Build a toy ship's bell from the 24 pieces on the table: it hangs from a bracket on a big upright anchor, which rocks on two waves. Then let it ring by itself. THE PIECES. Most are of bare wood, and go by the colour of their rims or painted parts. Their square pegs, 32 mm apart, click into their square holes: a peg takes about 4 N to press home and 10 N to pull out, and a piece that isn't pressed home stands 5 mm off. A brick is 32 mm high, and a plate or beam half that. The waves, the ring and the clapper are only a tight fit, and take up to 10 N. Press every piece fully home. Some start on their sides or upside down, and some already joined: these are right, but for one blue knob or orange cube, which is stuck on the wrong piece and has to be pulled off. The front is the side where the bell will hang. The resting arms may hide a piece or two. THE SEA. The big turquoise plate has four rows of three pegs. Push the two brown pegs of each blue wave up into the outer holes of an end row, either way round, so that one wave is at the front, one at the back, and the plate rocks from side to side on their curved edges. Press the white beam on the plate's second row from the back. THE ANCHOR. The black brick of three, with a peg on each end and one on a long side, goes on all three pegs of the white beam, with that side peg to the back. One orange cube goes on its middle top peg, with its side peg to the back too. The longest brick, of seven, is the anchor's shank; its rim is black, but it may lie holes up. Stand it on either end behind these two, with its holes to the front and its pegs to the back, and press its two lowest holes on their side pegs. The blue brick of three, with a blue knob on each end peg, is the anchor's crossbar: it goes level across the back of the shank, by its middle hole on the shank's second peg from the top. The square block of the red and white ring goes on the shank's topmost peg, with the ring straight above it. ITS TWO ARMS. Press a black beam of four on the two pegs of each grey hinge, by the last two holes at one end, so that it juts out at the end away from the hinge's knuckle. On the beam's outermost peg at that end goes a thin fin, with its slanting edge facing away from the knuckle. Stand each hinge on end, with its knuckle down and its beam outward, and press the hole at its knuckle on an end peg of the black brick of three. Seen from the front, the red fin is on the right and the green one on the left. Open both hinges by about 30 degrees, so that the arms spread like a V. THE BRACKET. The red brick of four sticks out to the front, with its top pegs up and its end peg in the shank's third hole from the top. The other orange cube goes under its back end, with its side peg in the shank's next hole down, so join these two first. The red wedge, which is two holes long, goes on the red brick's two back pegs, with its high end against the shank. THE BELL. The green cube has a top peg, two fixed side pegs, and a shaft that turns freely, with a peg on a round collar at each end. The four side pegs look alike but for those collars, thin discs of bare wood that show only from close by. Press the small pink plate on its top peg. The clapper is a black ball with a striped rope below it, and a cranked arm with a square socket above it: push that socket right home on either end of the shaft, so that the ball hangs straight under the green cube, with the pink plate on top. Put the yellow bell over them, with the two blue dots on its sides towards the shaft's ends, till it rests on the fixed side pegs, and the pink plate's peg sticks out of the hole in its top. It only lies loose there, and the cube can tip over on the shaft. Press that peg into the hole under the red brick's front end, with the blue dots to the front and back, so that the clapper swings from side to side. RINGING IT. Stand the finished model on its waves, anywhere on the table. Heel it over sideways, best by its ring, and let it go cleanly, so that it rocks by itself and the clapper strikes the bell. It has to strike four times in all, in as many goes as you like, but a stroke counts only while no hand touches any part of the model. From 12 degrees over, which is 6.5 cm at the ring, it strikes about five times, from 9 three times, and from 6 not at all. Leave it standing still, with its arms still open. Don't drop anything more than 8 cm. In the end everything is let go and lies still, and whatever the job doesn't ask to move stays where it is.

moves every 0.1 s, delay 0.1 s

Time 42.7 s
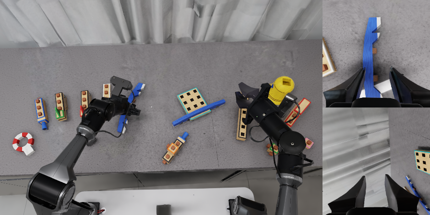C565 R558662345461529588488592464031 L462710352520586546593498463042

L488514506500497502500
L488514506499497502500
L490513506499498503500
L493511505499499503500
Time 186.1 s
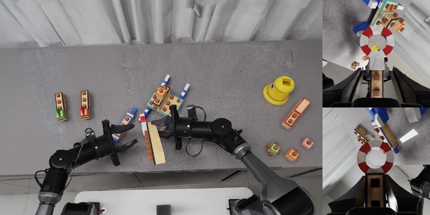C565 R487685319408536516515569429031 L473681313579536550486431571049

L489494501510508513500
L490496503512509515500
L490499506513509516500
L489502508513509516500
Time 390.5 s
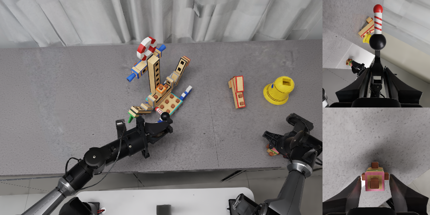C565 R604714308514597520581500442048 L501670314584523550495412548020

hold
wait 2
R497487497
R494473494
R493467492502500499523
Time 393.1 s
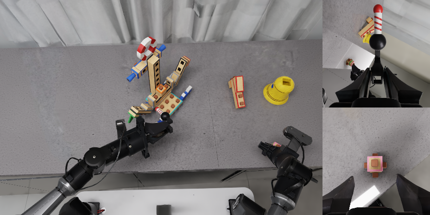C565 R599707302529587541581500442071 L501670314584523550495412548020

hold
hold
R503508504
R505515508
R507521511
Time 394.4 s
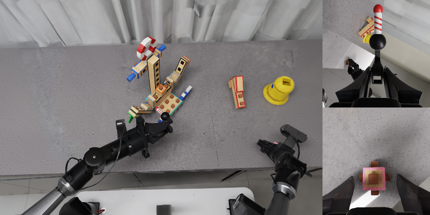C565 R603718308529587540581500442071 L501670314584523550495412548020

R502507503
R502507503
R502505502
R501503502
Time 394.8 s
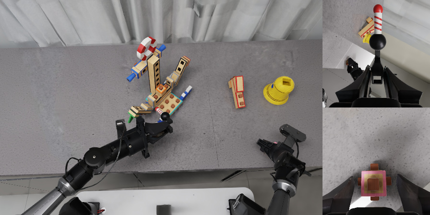C565 R604721309529587540581500442071 L501670314584523550495412548020

hold
hold
hold
hold
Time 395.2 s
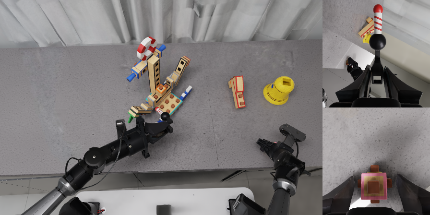C565 R604721309529587540581500442071 L501670314584523550495412548020

R500500499500501500460
R500500500500501500460
R500500500500501500460
R500500500500500500460
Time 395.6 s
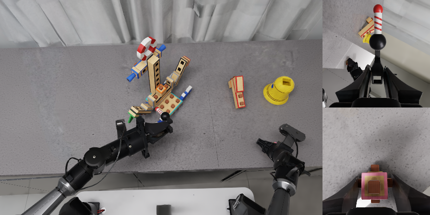C565 R604721309528587540581501442053 L501670314584523550495412548020

R501500499500500500460
R501500499499500499460
hold
hold
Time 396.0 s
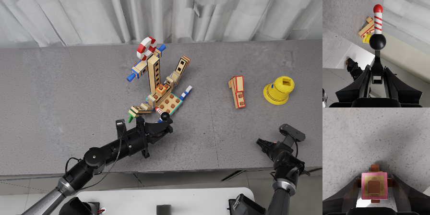C565 R604721309529587540581500442053 L501670314584523550495412548020

hold
hold
hold
R498487501501500501490 L511505506496496500490
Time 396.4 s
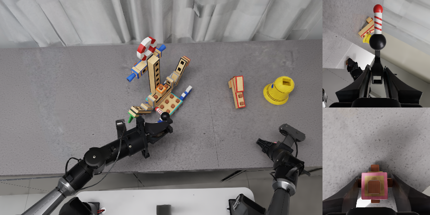C565 R604721309529587540581500441053 L501670314584523550495412548020

R496475503 L522511512492492500490
R486470511503501506490 L528512516491489499490
R476469519505502509490 L528510516493489499490
R476477518505502509490 L520505512497491499490
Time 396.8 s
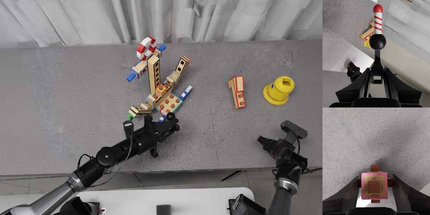C565 R602716311527588540581502442053 L508675318579528554491417555020

R473481519506503511490 L518502510498492498490
R470483522507503513490 L518500510498492496490
R466483526507503515490 L519499510499492496490
R464483528507503516490 L521499511500492495490
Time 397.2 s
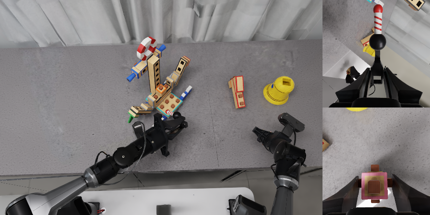C565 R594710317518588544579514440053 L514679321574531560484422560020

R463483528507503516490 L523497512501492495490
R464482527507504515490 L522495513502491494490
R464482527507504515490 L522493513503491493490
R463481527507503516490 L522492514504491493490
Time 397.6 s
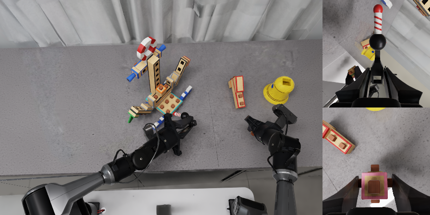C565 R583705326507587549573529439053 L522685324570532564476427564020

R464481527507503516490 L522490514504492492490
R464480528508503516490 L520488514505492492490
R464478529509503515490 L519485514506493492490
R464477530509503515490 L518482513507493492490
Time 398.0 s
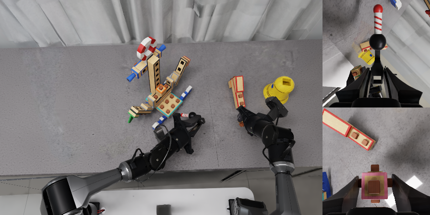C565 R571702333495585553565543438053 L530690328566532568466431565020

R464475530510503515490 L515480512507494493490
R466475528509504515490 L511477511508495494490
R470476525509503514490 L507474510508496495490
R476479521508503511490 L504472509508497495490
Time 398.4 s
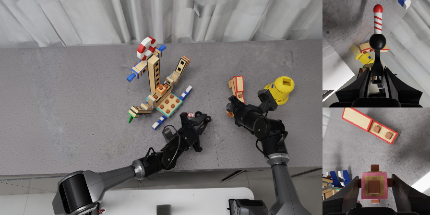C565 R561698342485581557556555438053 L536694331564531571461434564020

R479479516508502509490 L502471509509498495490
R481480512507502508490 L501471509509498496490
R483480510507501507490 L500470509509498496490
R485480509507501506490 L499469509510498497490
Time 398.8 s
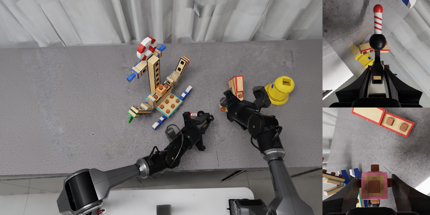C565 R554696346480578560549561438053 L539695333564531571459435564020

R487481508507501505490 L498468509510498497490
R489481504506501504490 L498469509510498497490
R491482501506500503490 L499469510509498497490
R491482499506500502490 L499469511509498497490
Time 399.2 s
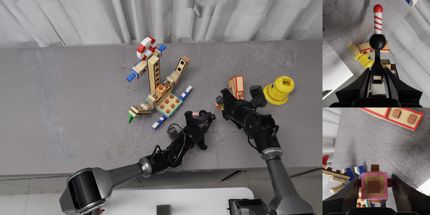C565 R551695346478576561546563438053 L541695333564530571459435564020

R493482498506500501490 L498469511509498497490
R495482499506500501490 L497469508509499497490
R498482500506500501490 L496469506509499497490
R499483500506500501490 L495469504509499497490
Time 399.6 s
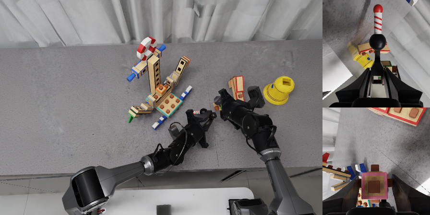C565 R549695346477576561545563437053 L542696335563530571459435564020

R499483500506500501490 L495467504509499497490
R499483500506500501490 L495467504509499497490
R499486501505500501490 L495467504509499497490
R499490501503500500490 L495469504509499497490
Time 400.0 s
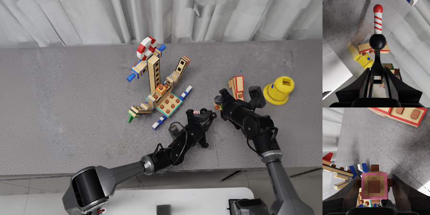C565 R549692346477574563545565439053 L542695335563529572459434563020

R499494501 L495475504507499498490
R499496501 L497485503504499498490
L498494501
hold
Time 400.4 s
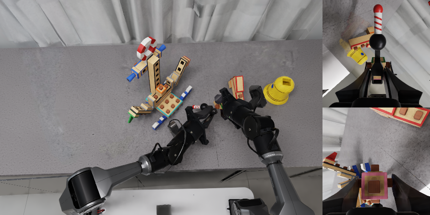C565 R548691346477573564545567440053 L541688336564523574457431559020

hold
hold
hold
hold
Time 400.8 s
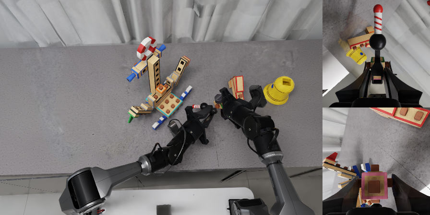C565 R549690346477573564545567440053 L541688337564523574457431558020

L502502503
L503502505499500502490
L505502506
L505504505
L506508503
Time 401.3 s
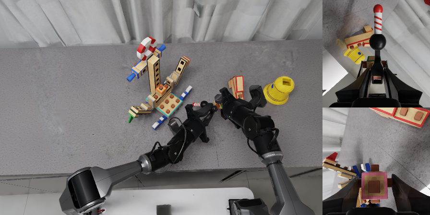C565 R549690346477573564545567441053 L541686338563522575456431557020

L506510501
L506510500
L505509499
L504508498
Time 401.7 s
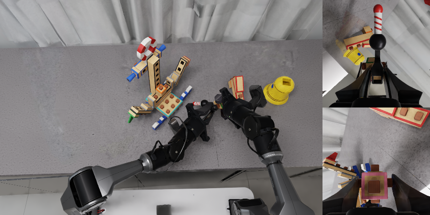C565 R549690346477573564545567441053 L541686339563522575456431557020

L504507499
L504507499
L505507500
L504505501
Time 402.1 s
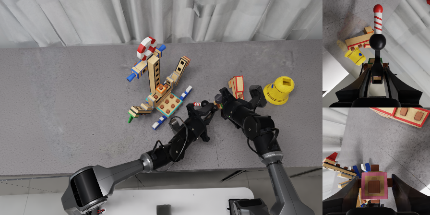C565 R549690346477573564545567441053 L542687339563523574457431558020

L503502502
L503501503
L502500502
hold
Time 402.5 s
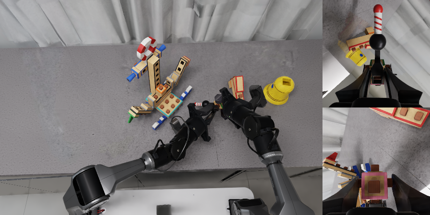C565 R549690346477573564545567441053 L543688339563524574458431559020

hold
hold
R495501496499499502490 L500504503500498502490
R489501493497497503490 L499507507499497504490
R481502487495495505490 L499512512499496504490
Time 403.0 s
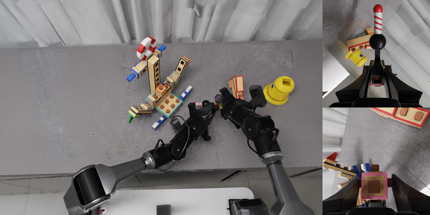C565 R548690346477573564545567441053 L543689340563525574458431559020

R475502482494494506490 L498516514499496504490
R474503480493493507490 L497518515499496503490
R474503479493493506490 L496518515499497503490
R474503479493493506490 L496518515499497503490
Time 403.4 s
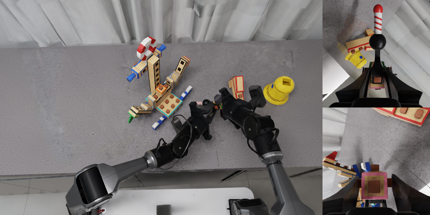C565 R548690346476573564545567440053 L544689341561526575458430558020

R474503480493493506490 L496518515499497503490
R474503480493493506490 L496518515499497503490
R474503479493493506490 L495518514499497503490
R480503484495495505490 L496514511499497503490
R485503488496496503490 L497511509499498502490
R489503491497497502490 L498509507
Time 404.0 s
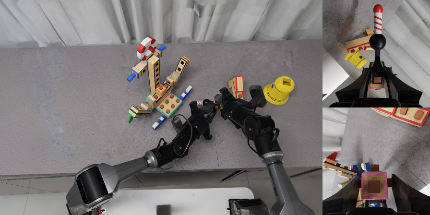C565 R548690346476573564545567440053 L544689341561525575458430558020

R488503491496497503490 L498510507
R491503493497498502490 L498508505500499502490
R493503494498498501490 L499506504
R496502495498499501490 L499505502500499501490
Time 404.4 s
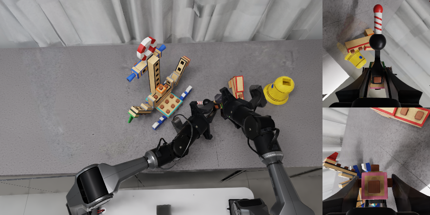C565 R548690346477573564545567441053 L544689341561526575458430558020

R498502497499499500490 L500504501
R500502498499500500490 L500503500500500500490
R502502500500500499490 L500502499
R502501500 L500501499
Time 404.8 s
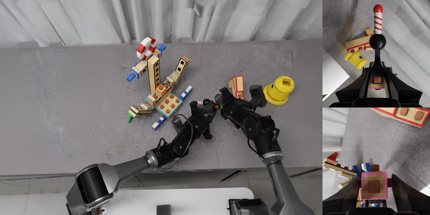C565 R548690346477573564545567441053 L544689341561526575458430558020

hold
hold
hold
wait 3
L500501500501500500514
